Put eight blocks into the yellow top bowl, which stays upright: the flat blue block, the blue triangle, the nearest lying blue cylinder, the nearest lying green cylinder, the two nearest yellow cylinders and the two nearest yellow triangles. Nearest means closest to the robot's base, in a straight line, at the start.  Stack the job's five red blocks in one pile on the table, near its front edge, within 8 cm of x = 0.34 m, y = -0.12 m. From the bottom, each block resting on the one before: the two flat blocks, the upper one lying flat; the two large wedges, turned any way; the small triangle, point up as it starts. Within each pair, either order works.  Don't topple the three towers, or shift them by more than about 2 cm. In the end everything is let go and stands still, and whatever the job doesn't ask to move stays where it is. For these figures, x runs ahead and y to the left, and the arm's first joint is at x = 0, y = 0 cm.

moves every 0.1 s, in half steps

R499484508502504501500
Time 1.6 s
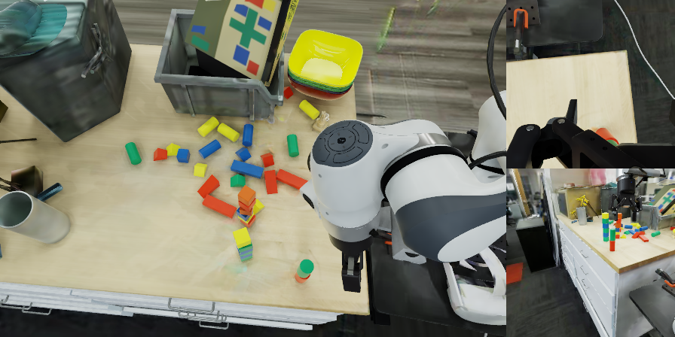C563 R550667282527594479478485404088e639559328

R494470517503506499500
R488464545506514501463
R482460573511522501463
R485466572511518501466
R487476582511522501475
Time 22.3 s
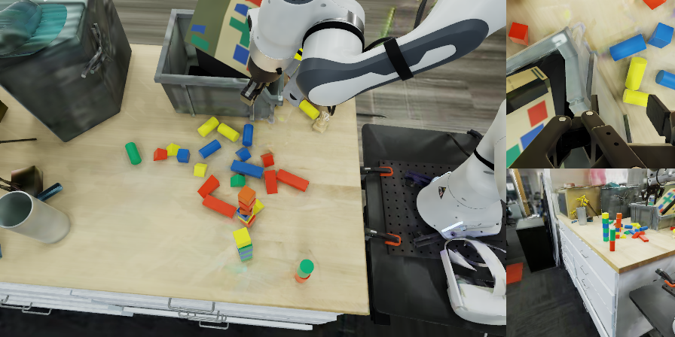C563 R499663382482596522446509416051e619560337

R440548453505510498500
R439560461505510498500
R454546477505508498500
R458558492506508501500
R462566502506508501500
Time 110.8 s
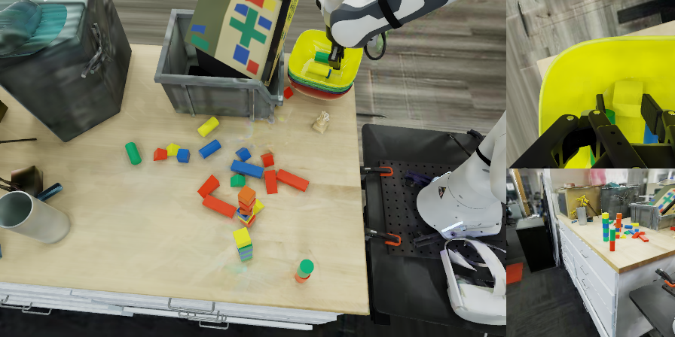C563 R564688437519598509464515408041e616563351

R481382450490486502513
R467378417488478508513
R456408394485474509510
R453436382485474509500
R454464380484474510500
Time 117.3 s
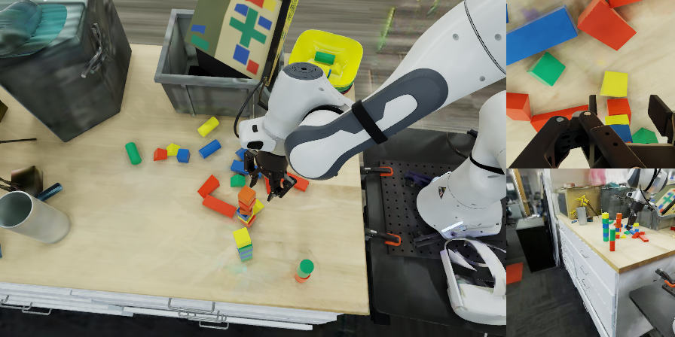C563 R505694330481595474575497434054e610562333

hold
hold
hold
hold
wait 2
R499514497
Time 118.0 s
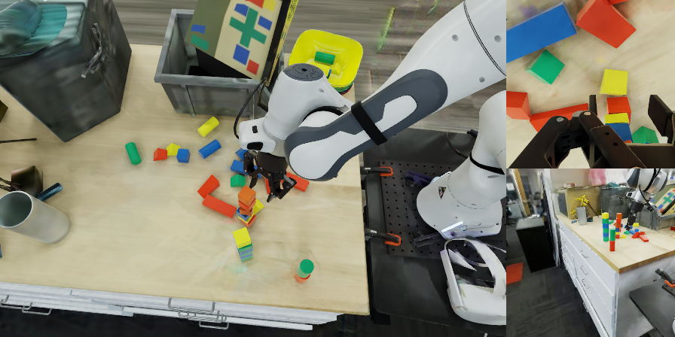C563 R505694329480595474575497434054e609562332

R496528494
R493542490
R492546490
R491542491
R488534492
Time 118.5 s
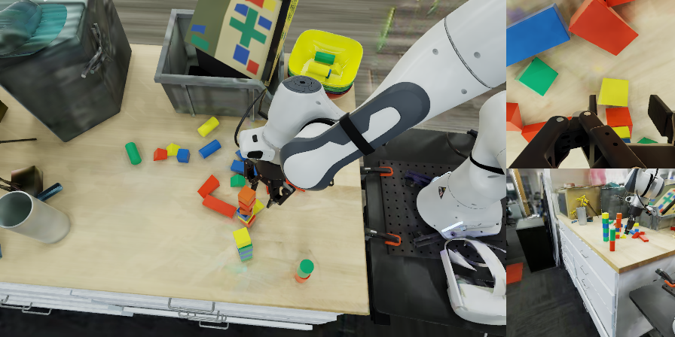C563 R505700328481595474575497434054e604564331

R485526493
R485520493
R485518493
R486512496
R486512496
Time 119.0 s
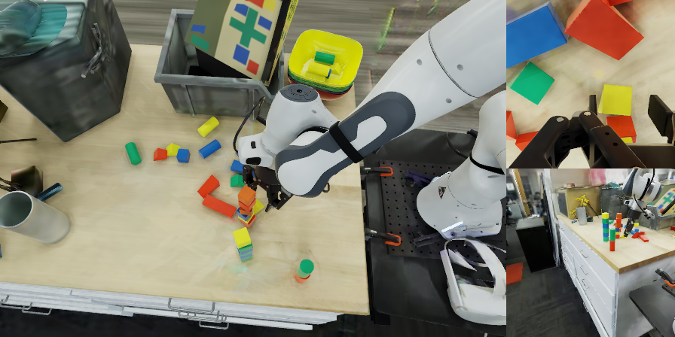C563 R504704327481595474575497434054e601565331

R486512496
R488510497
R488506497
R490502498
R490498498
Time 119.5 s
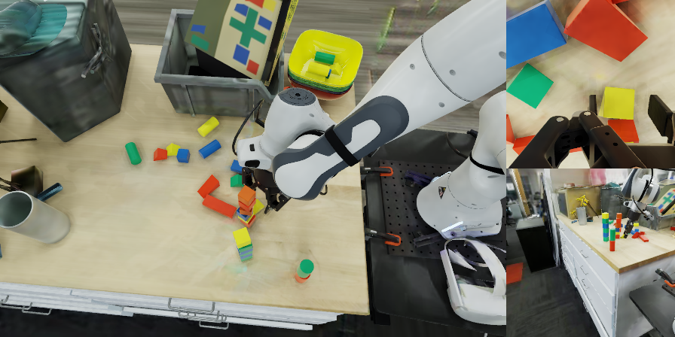C563 R503706326481595474575497434054e599566330

R491498500
R491498500
R491498500
R492498499
R492498499
R494498499499500502494
R496500500499500502494
R496500500
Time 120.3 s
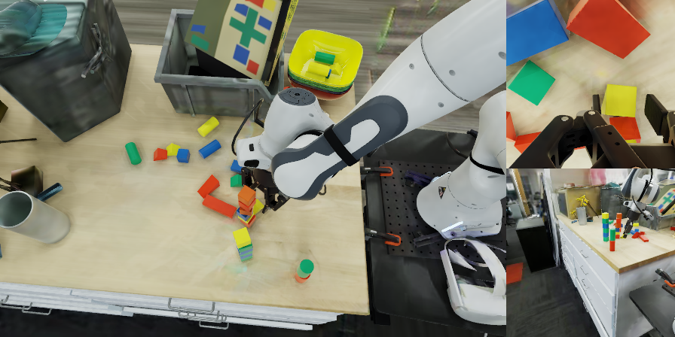C563 R503706326480594474575497434048e599566330

hold
hold
hold
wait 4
R499500502500500500460
R500500500500500500460
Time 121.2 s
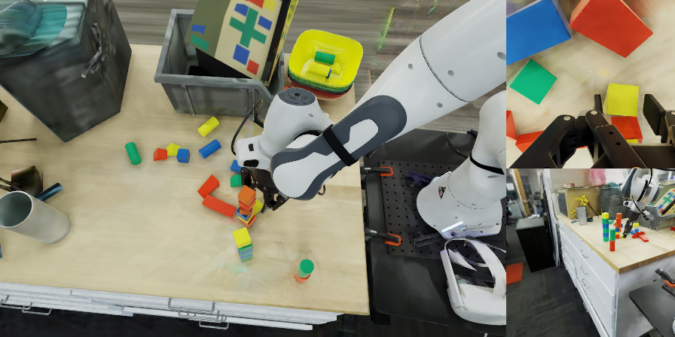C563 R502706326480594474575498434041e599566330

R500500500500500500460
R500500500498500499464
R502500501498500499471
R502500501500500500471
R503500499500500500471
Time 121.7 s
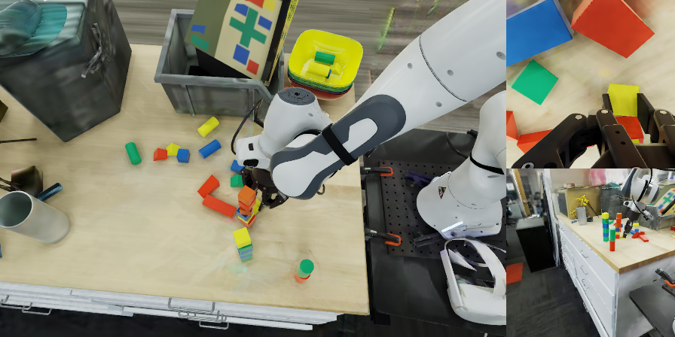C563 R502706326480594474575498434030e599566330

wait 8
R511488514
R521476527
R537458550
R553438568
R573418586500502496490
R588402595497506492490
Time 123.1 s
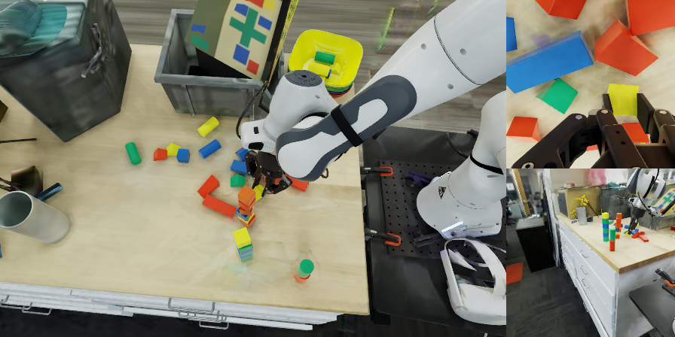C563 R505701337479595476574499432030e605564333

R592404588496514489490
R590412578497520488490
R587424566498524486490
R570448543497518488490
R568454544498522486490
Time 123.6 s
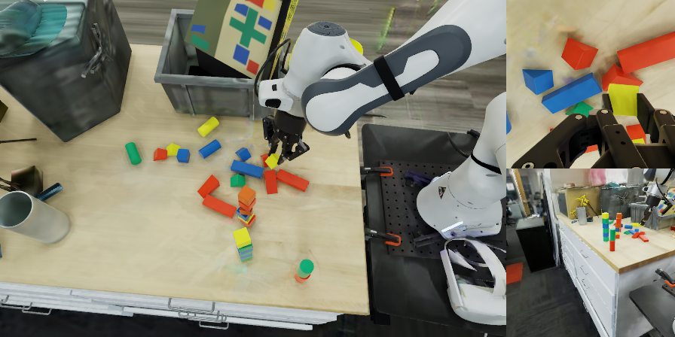C563 R515687352480595477566496425030e621560337

R567458550499524484490
R572454564501530483490
R562462548500522487490
R565460551500526487490
R567460555500528487490
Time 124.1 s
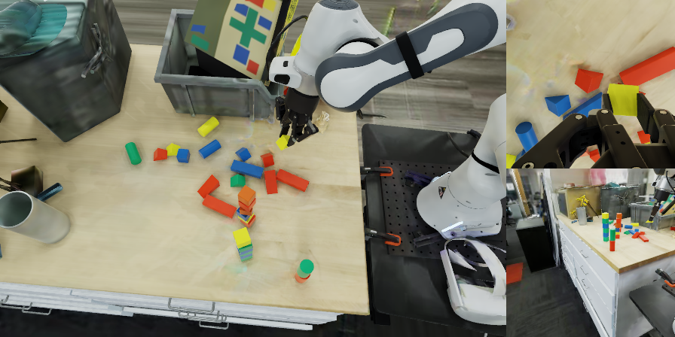C563 R522681363482596480553492416030e628559338

R569460560500532485490
R572460568501534483490
R574460573501536483490
R568462568503534484490
R567462570503536484490
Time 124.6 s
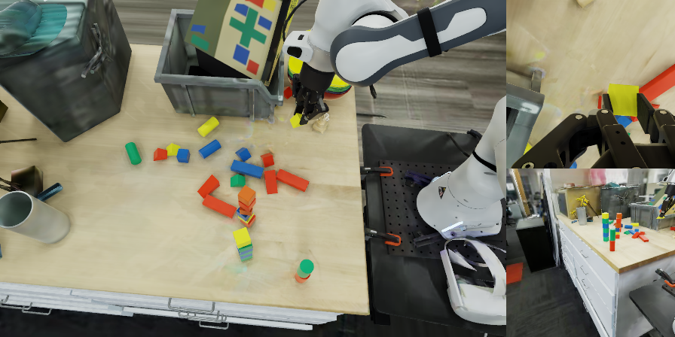C563 R531676376485598484535490407029e635558337

R565462574503538484490
R561464569503534484490
R563464573503536484490
R564464577503538484490
R562466572503536484490
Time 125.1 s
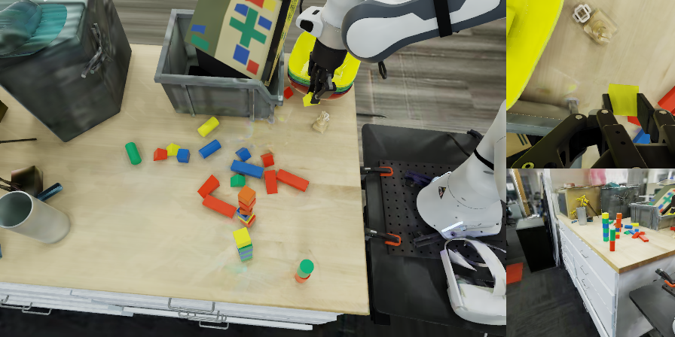C563 R539671389488599488514490401029e638559336

R562468577505536485490
R565470578505536485490
R564472577505536485490
R566480581504536486490
R567488583504536486490
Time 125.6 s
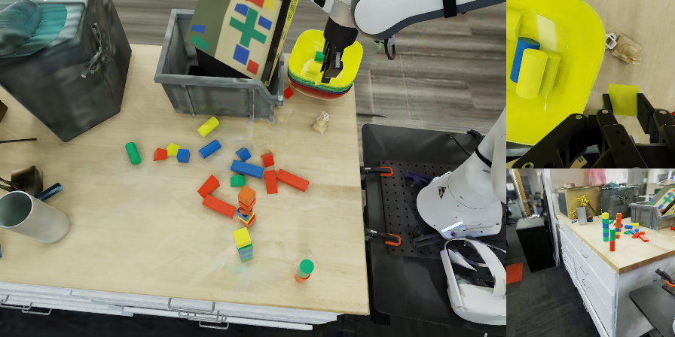C563 R546668402490599493495492400029e639559336

R568496586505536485490
R566520583505536485490
R559542578505536485490
R551554572505532485490
R539570559507530485490
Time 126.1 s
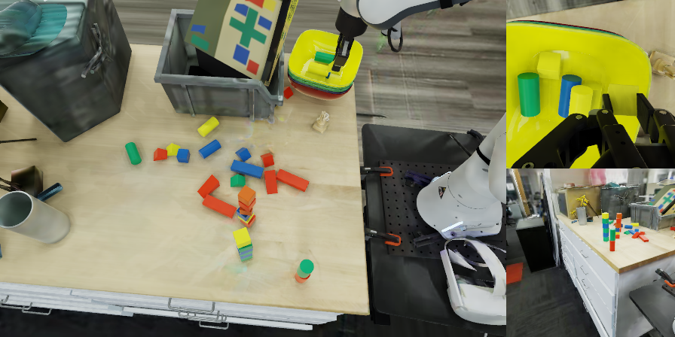C563 R556672416494600496473495404029e636559339

R529576546506526487490
R522574534505522489490
R519568522504516491490
R518556515503512493490
R517546510502508495490
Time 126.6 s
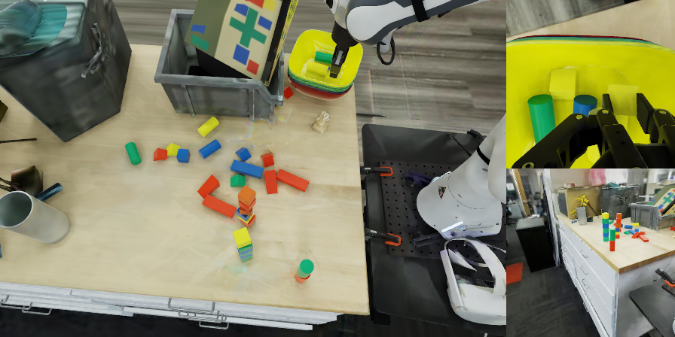C563 R558683421497600498465497407029e629559344

R515536507502508495490
R515526505502506496490
R514524504502506496490
R513522501501506498490
R513522501501506498490
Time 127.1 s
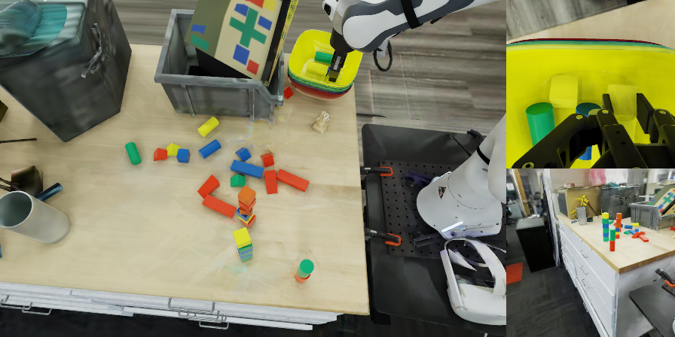C563 R558689421499600499464499407029e625560346

R513524501501506498490
R511520501
R511514501
R509508500
R509504500500506500514
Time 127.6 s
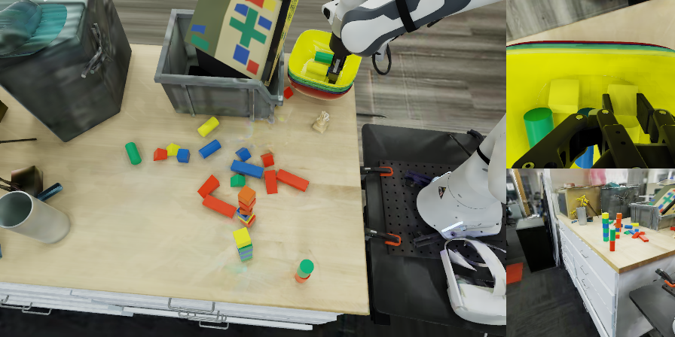C563 R559691422499600499464499407029e624560346

R510502498500506500513
R510502498500506500513
R510502498500506500506
R510502498
R510504498
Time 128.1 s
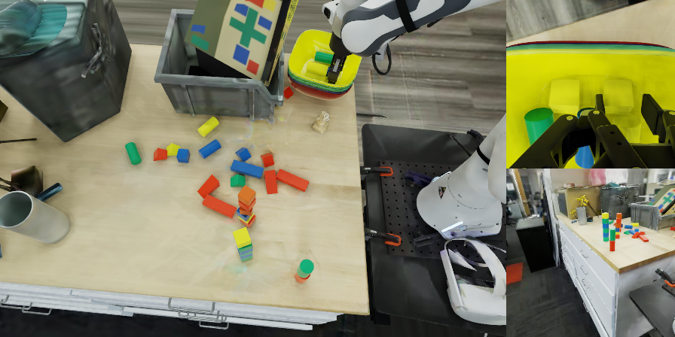C563 R559691422499600500463499407042e624560346

R510502498
R506500496
R502500495
R500498496
R500498496
R500498496
R500498496
R500498496
R500498496
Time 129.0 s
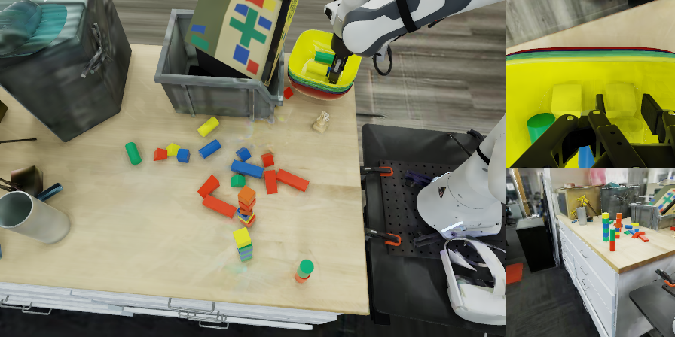C563 R560692422499600499461499408042e624560347

R502498496
R502498496
R503498499
R503496499
R503496499
R501496498
R501496498
R501496498
R501496498
R503496499
R503496499
hold
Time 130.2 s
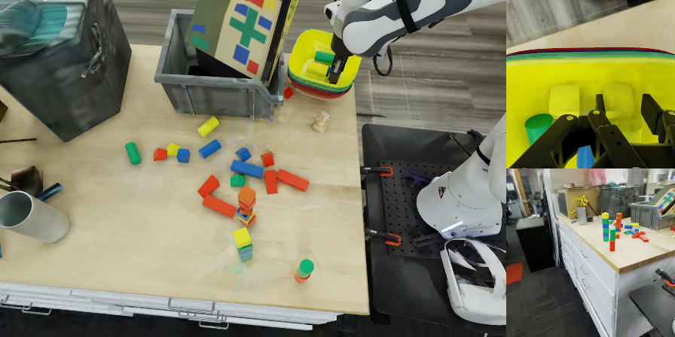C563 R560692421499600499461499408042e624560346

hold
hold
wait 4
R501480503
R501462503
R498432499
